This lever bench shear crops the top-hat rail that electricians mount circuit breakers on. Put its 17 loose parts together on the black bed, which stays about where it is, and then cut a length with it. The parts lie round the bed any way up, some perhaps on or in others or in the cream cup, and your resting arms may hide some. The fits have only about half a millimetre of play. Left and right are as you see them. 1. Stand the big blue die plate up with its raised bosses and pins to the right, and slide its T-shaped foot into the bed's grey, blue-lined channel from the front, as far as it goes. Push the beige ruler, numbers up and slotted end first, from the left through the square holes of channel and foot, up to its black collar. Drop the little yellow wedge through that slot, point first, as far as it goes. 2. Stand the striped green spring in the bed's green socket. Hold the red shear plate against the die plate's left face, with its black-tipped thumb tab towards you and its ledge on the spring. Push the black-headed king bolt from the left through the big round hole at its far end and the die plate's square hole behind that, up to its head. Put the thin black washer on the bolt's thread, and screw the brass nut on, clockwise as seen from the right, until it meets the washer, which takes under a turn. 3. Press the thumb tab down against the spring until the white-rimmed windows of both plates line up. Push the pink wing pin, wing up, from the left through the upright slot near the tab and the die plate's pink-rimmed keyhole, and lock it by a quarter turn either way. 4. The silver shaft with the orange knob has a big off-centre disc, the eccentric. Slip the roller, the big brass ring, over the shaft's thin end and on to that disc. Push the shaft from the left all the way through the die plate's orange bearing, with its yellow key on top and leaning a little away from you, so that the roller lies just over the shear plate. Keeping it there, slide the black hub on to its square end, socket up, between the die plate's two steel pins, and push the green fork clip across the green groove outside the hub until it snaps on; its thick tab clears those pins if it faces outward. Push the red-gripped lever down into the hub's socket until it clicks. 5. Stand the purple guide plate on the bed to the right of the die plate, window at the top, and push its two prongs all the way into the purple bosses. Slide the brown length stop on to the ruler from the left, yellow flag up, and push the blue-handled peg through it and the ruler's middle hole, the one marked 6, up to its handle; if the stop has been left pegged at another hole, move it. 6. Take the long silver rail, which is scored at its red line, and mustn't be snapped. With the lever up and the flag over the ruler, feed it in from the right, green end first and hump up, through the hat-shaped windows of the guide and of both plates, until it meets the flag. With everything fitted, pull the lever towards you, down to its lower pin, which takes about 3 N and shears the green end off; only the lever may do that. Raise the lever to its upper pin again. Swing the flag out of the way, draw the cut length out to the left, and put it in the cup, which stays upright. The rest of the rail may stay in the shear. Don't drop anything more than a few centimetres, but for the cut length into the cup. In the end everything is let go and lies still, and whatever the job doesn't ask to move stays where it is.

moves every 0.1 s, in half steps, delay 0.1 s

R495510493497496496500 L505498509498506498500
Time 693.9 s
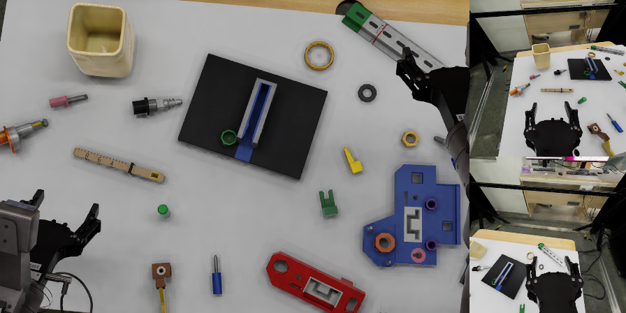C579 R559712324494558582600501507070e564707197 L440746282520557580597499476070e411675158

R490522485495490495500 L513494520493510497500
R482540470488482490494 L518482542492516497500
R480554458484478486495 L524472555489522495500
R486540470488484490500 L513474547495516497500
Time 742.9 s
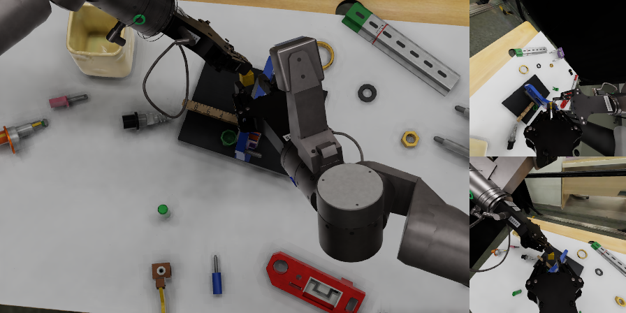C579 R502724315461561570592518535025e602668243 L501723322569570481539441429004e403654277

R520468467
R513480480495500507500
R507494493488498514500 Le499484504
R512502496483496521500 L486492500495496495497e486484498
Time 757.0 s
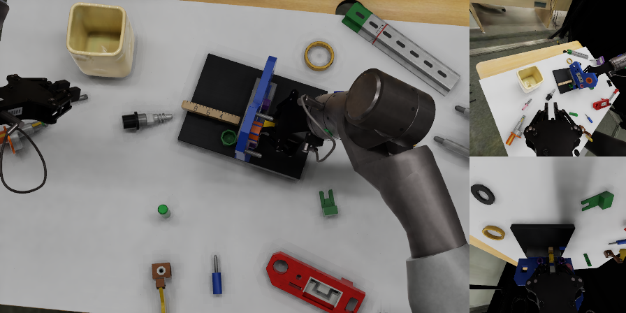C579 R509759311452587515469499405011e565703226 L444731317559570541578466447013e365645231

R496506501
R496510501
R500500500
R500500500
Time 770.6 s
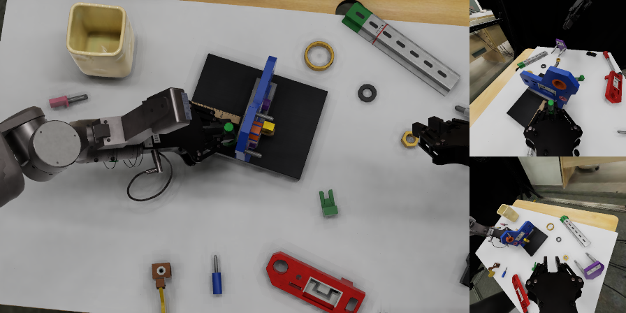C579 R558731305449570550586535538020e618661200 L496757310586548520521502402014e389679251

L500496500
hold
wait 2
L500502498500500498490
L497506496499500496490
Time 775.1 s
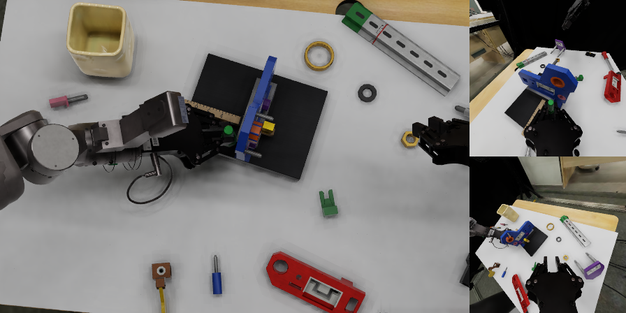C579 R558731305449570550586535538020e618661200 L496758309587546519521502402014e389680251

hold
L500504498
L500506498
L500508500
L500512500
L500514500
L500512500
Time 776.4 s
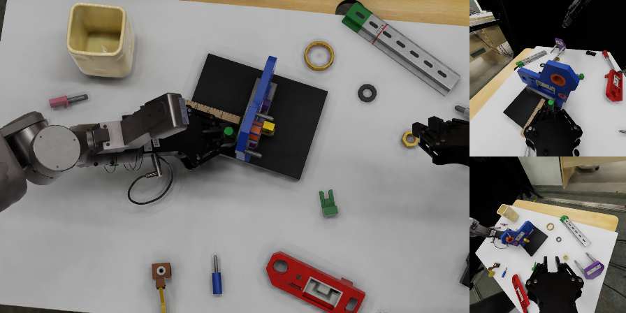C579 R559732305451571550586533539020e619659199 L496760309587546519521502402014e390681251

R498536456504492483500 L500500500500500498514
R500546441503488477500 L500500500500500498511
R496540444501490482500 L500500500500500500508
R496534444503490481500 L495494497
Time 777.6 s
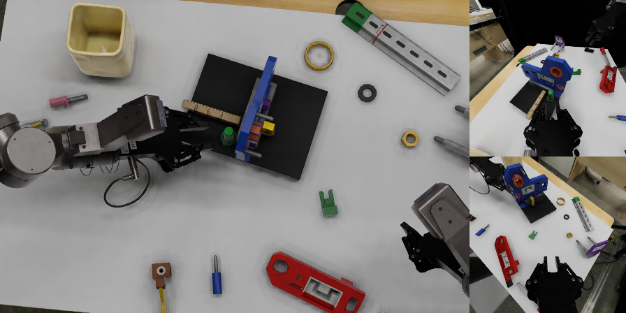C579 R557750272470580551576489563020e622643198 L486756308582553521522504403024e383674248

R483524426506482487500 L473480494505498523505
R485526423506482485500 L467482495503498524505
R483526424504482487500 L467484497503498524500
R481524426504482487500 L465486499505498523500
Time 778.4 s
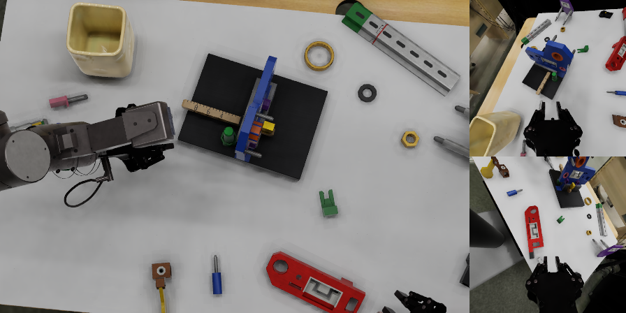C579 R551758245471580552550466580020e622645195 L471752307556578528522519404030e375664245

R481518438501484494500 L470490500503498522505e495496493
R484522462499490496500 L470492502505498523500e497500496
R483526482501492496500 L456500504505496534500
R488518490 L463502507507496535500
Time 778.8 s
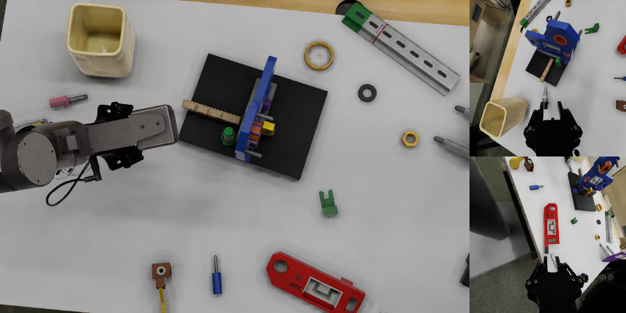C579 R548762236470581551540463584020e621648192 L461752309537587533520527406035e375663246

R495506497 L471506508507498533500
L481516507505498534500
L489518510505498532500
L499514506503498520500
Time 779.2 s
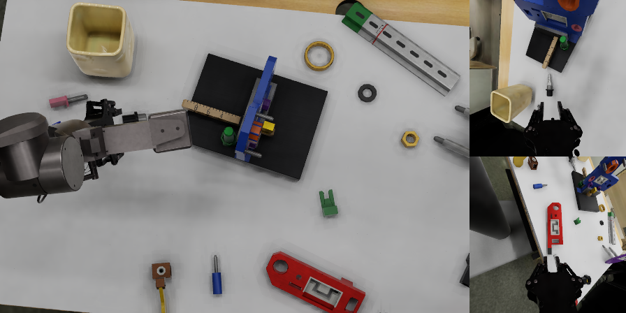C579 R547763236470581551540463584020e620650190 L455755311513592537514535408035e379665251

L501512506501500510500
L499514506501500508500
L501516504501500506500
L503514504501500504500
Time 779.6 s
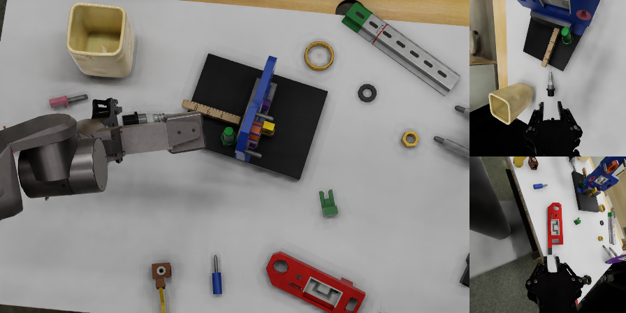C579 R547763236470581551540463584020e620650190 L455757312507592539512538408035e383668254

L501514504501498506500
L501514504
L502512500
L500506500
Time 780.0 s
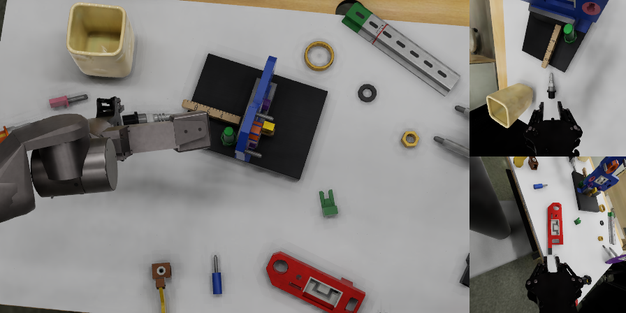C579 R547763236470581551540463584020e620650190 L455760313504592539512538409035e385669256

Le503496508
hold
hold
hold
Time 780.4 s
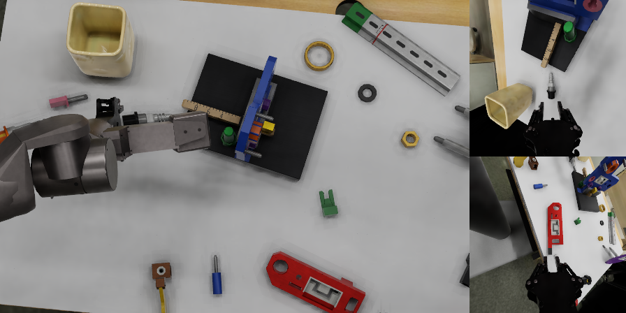C579 R547763236470581551540463584020e620650190 L455760313504592539512538408035e385669256

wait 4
R498506502
R497510505
R497512508
R499512508
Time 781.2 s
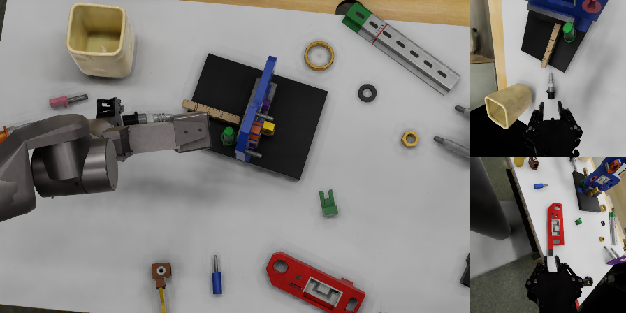C579 R546765237469581550540463584020e619652189 L455760313504592539512538408035e385669256

R499514510502500502500
R499510508
R499510508
R497510508
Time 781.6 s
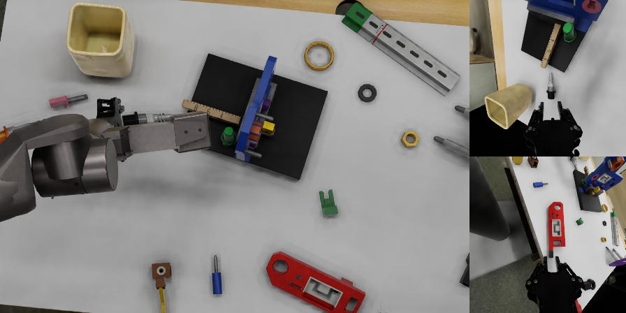C579 R546767238469580551540463584020e619655188 L455760313504592539512538408035e385669256

R497510508
R497510510
R497512510
R499508508
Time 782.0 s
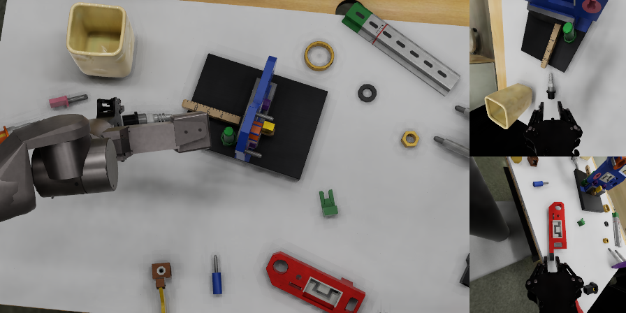C579 R545770239468580551540463584020e618657187 L455760313504592539512538408035e385669256

R501504504
R500504502
R502506502
R500500500
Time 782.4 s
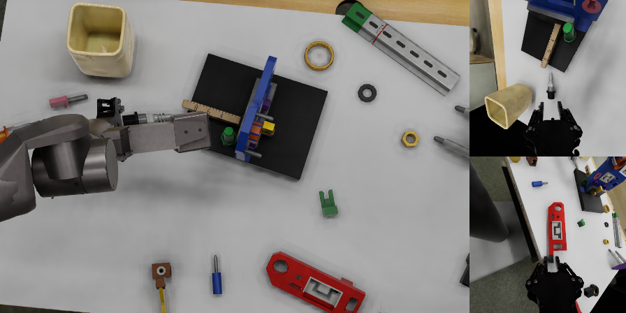C579 R544770240468580551541462583020e617658186 L455760313504592539512538408035e385669256

R500500500
hold
hold
hold
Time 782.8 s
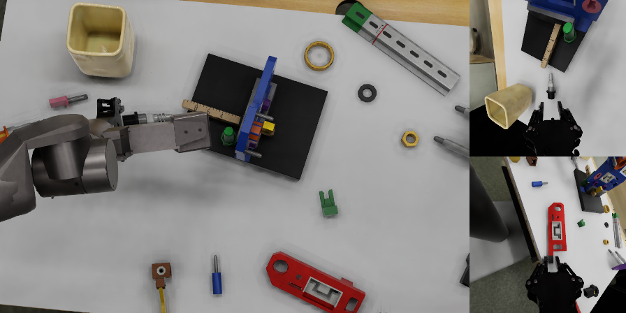C579 R544770240469580551540462583020e617658186 L455760313504592539512538408035e385669256

hold
R500500500500500502480
R500500500500500502480
R502500500500500500489
R502500500500500500489
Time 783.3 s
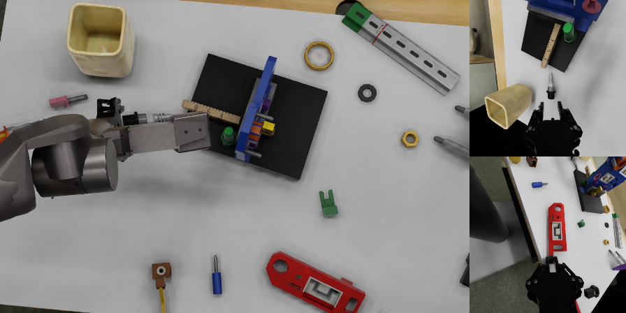C579 R544770240468580551541463583012e617658187 L455760313504592539512538408035e385669256

R502500500500500500489
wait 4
R497490505498502502490
R493478509495502507490
R484468516484500514490
R479462521473500520490
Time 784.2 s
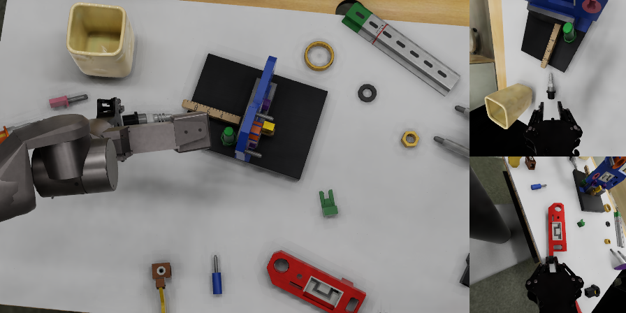C579 R543768239464582544544473586012e618656189 L455760313504592539512538408035e385669256

R477458534473502520490
R475460536473500520490
R471464536473500520490
R471464538473500520490
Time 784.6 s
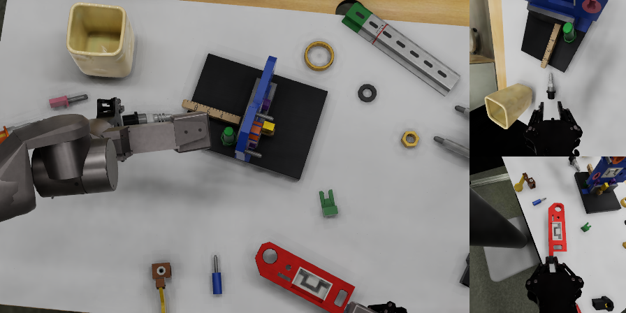C579 R538761243452584524546501589012e620653193 L455760313504592539512538408035e385669256

R466464541473500522490
R464466544473500520490
R460468546473500520490
R456468549473500520490
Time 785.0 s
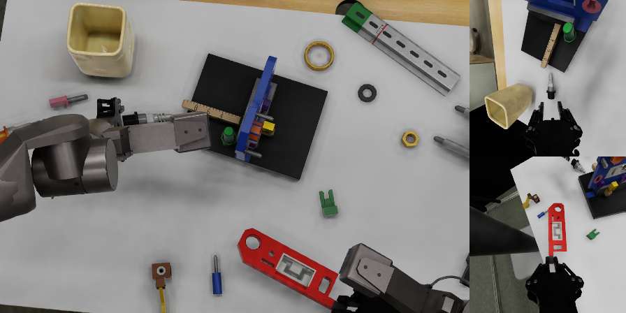C579 R530755248439580503543530585012e618661196 L455760313504592539512538408035e385669256

R456470549473502520490
R454468547471500522490
R452472543469498521490
R453474549470500518490
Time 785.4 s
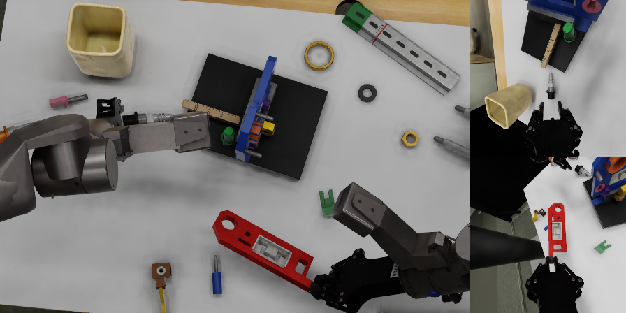C579 R522750254429569484537555574012e611674202 L455760313504592539512538408035e385669256

R452474545473508520490
R456476543472514518490
R460482534474520518490
R462482532478526517490
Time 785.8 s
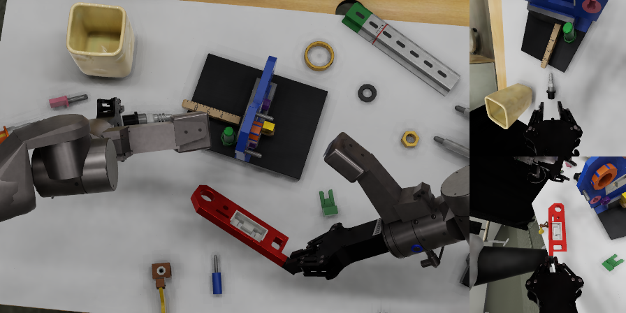C579 R513745262419554478535574557012e604684209 L455760313504592539512538408035e385669256

R468486529478528517490
R467486527478528517490
R467488527478528517490
R467486525479528521490
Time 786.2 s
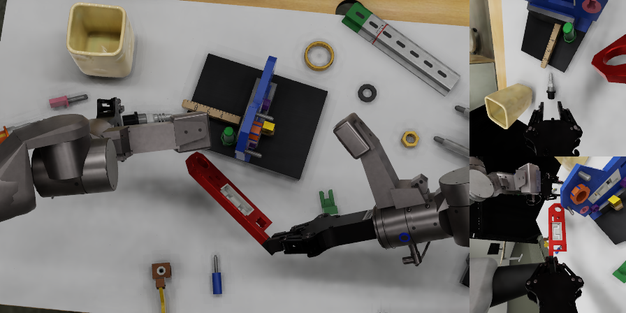C579 R507742268410542489535586537012e598690206 L455760313504592539512538408035e385669256

R469488527481528523490
R469490527481528523490
R472490528481528523490
R472490528483528523490e473518478
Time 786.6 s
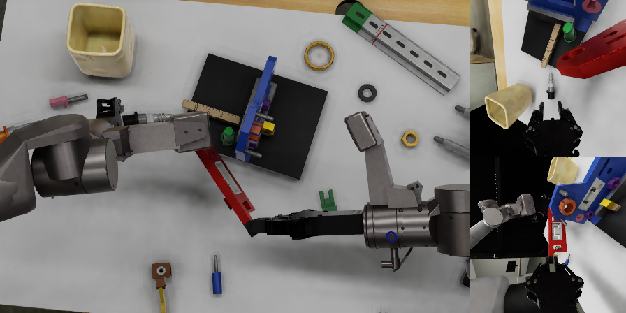C579 R502740274404526503526595518012e591695201 L455760313504592539512538408035e385669256

R474490528485530524490e475514477
R475492524485528524490
R477494523485528524490
R478492527488528526490
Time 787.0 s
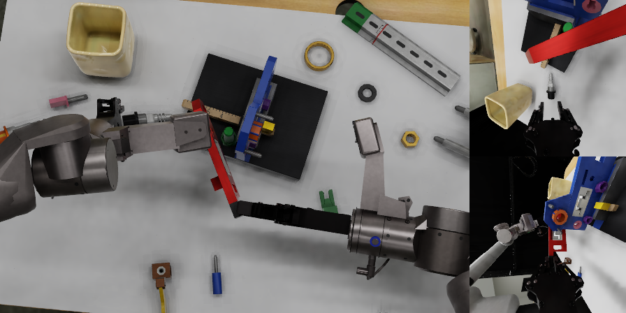C579 R497739280403511522512599504012e584699196 L455760313504592539512538408035e385669256

R478494529489530522490
R479494533490534518490
R483492535493538509490
R483492535495538505490
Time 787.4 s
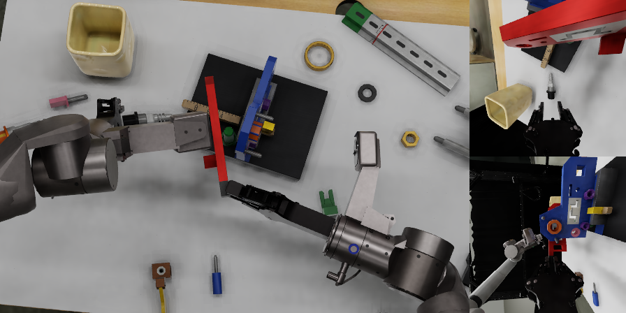C579 R494739288410504544502600495012e575702189 L455760313504592539512538408035e385669256

R489490520497522505490
R490492518496520503490
R495494525496524501490
R493492519497522505490
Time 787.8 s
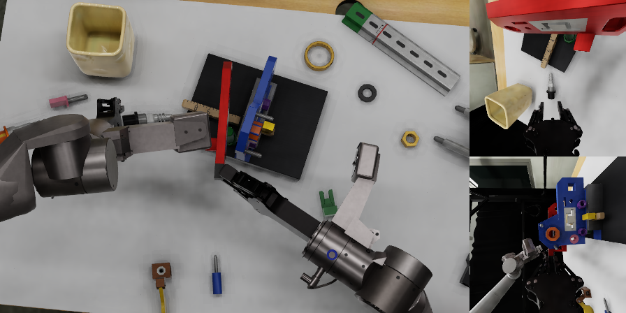C579 R492739292420505560500600492012e567703183 L455760313504592539512538408035e385669256

R496494513498514502490
R498494512498512502490
R500494516498514502490
R500496516498516502490
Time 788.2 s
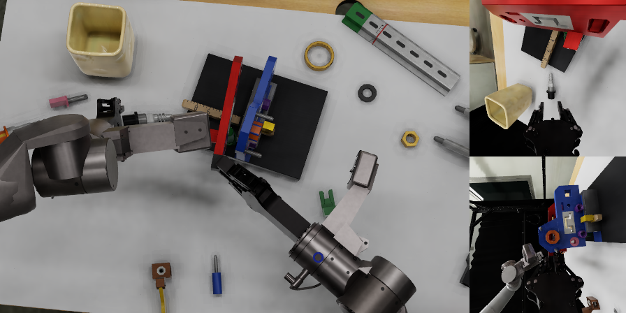C579 R492739295427505568498599490012e562703179 L455760313504592539512538408035e385669256

R500496516498516502490
R500496514498516500490
R499496510500510500490
R497494505
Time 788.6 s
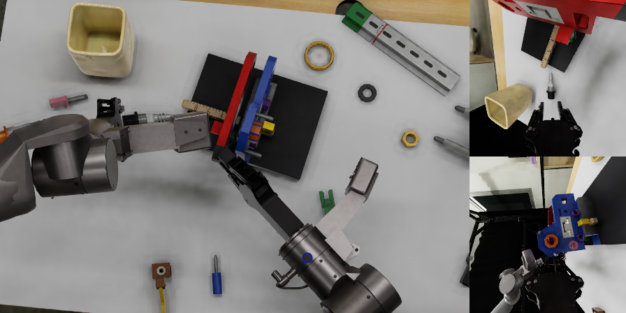C579 R492739298434506575497599489012e558703177 L455760313504592539512538408035e385669256

R498494502
R498494502
R498494502
R498494502
R500494502
R500494502
R498494502
R500494502
R500494502
R500496502
R500496500
R500496500
R500496502
R500496502
R500496502
R500496502
R500496502
R500496502
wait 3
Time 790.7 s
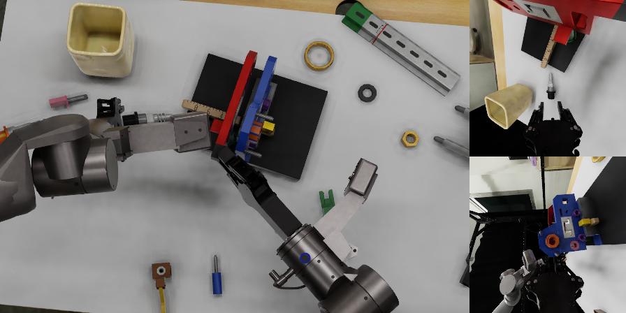C579 R492739298434506575497599489012e557703177 L455760313504592539512538408035e385669256

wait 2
L503514504
L503524508
L501528506
L500518502
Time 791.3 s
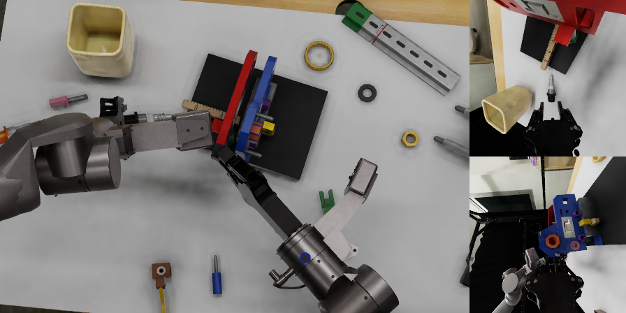C579 R492738298434506575497599489012e557703177 L456763314504592539512538408035e386670257

L500514502
L501514504
L499516504
L499516504e508498511
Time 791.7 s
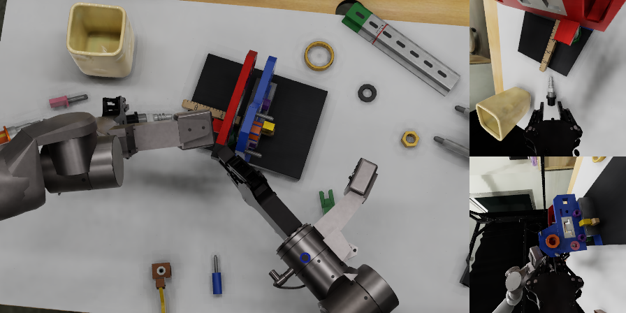C579 R492738298434506575497599489012e557703177 L456766315504592539512538408035e388671258

L499514504e508496511
L499512506
L499508504
L498504500498500500464
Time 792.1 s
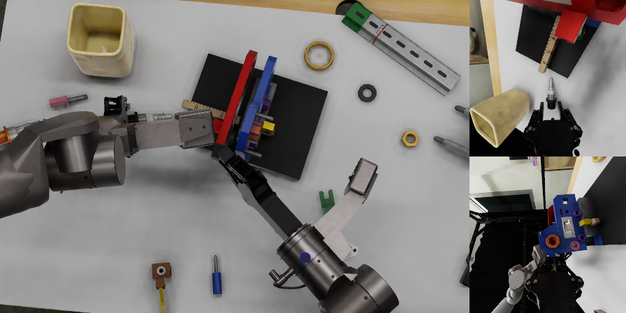C579 R492738298434506575497599489012e557703177 L456768316504592539512538408035e389671259

L500502498498500500464
L500500500500500500477
L500500500500500500479
L500500498500500500479
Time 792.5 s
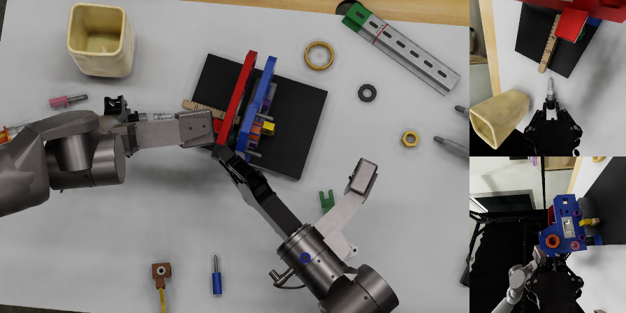C579 R492738298434506575497599489012e557703177 L456768316504592539512538408021e389671259

L500500498500500500479
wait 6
R504506497 L498490500
R510510497499500496490 L498478500
R514516496499502494490 L500458502498504500490
R513518494499502494490 L503442506496506499490
R507514495 L509434523491512495490
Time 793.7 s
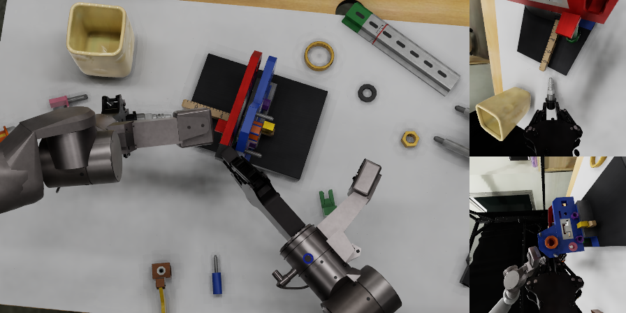C579 R494740298435507575499599490012e558703177 L456762315505593536510535407021e387666260

R506508497 L515434534487518494490
R504504497e514500502 L510436543489518495490
R502504498e514500502 L516452554489518495490
L525466565487520494490
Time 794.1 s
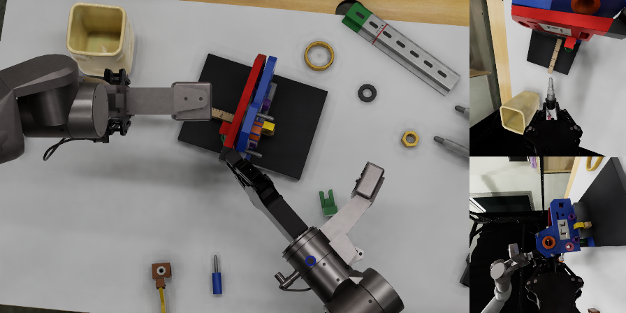C579 R495741297435508575500599489012e559702177 L460751321514596523499524403021e388656266

L528472567487518496490
L533486564487518496490
L541498563487520494490
L539502559487518496490
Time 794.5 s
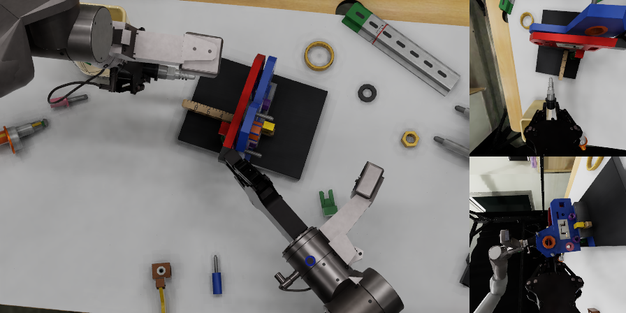C579 R495741297435508575500599489012e559702177 L468748332522597510485513402021e397652274

L541510545487516496490
L540516529487516496490
L535518519487514496490
L528516514490510497490
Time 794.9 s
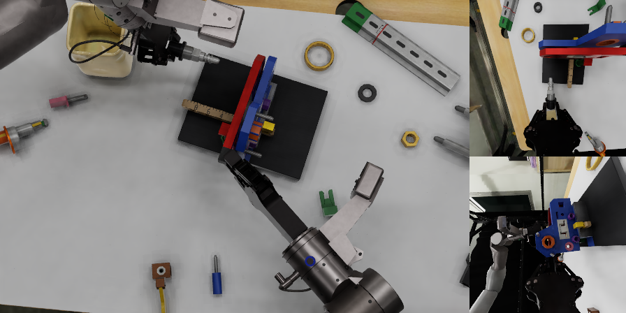C579 R495741297435508575500599489012e559702177 L476750339526597498473505404021e410654280

L516510510496504499490
L514506502498502500490
L516504496
L519504493498504498490
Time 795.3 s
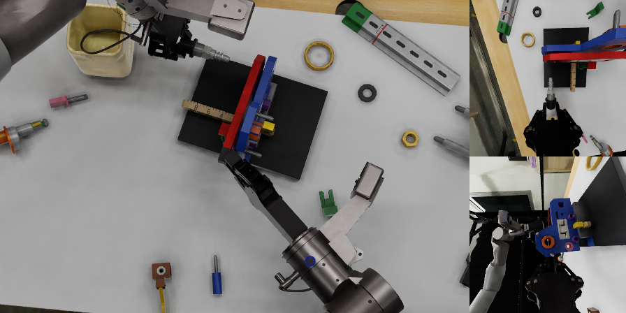C579 R495741297435508575500599489012e559702177 L480752340526596495471503404021e416656282

L515504494
L514504496498502500490
L516502496
L516502496498502500490
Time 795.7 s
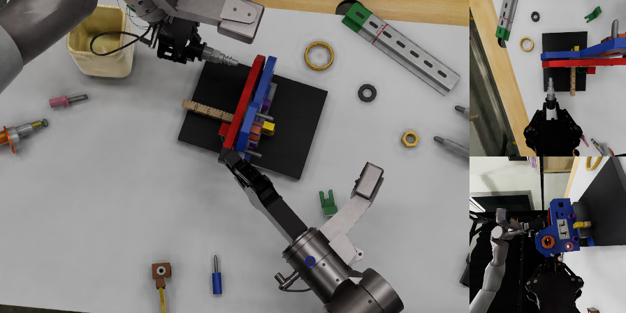C579 R495741297435508575500599489012e559702177 L483753339526596494469502405021e418656282

L510502497
L504502497
Re510500503
Re510500503
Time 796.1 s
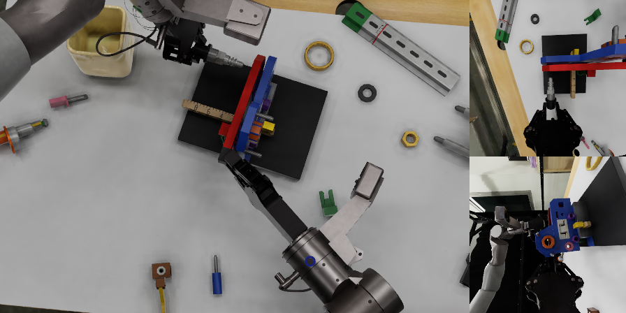C579 R495741297435508576499599489012e560702177 L484753338526596493469501405021e419657283

hold
hold
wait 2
R506502497500500502490 L504500499511500494490
R510504497501500506490 L506498499523498491490
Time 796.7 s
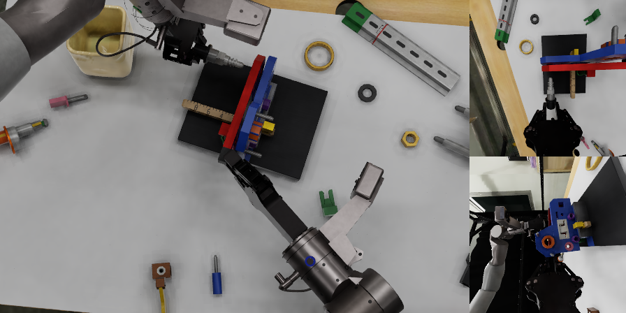C579 R495741297435508575499599489012e561702177 L484753339528596496469505405021e417657282

R510506497 L503500492521498491490
R508504499 L507498491523500491490
R504498499 L507498495531498488490
L507498491535498487490
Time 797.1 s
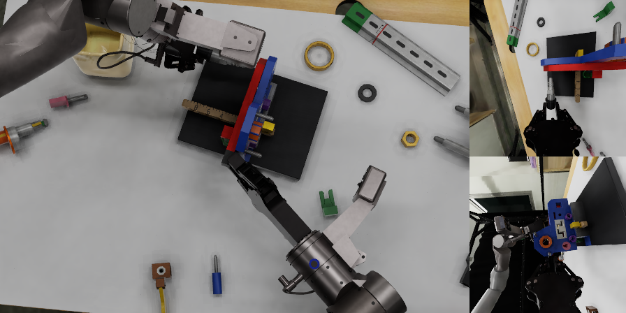C579 R496742296434506575497599489012e561702177 L485753339535592516472526408021e407658278

L507498489535498487490
L507500489517500492490
L501502490
L498496502
